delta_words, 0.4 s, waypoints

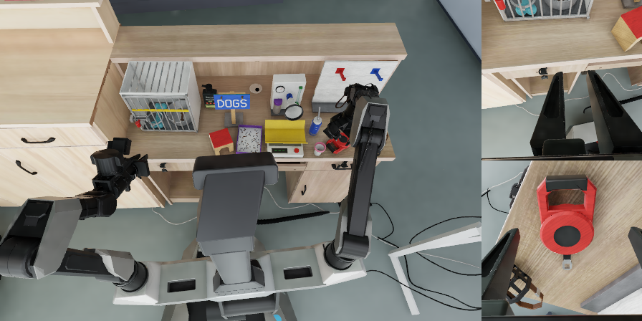R 379 905 578, -4 100 -1, -54 -1 84, 90. L -322 733 395, 10 55 83, 99 -4 -9, 19. Camera 997, -1 89 46, 100 2 0

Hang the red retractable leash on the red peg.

R right 8 down 4 tipnear 1 ccw 1 tipright 2 open 1 L right 0 open 1
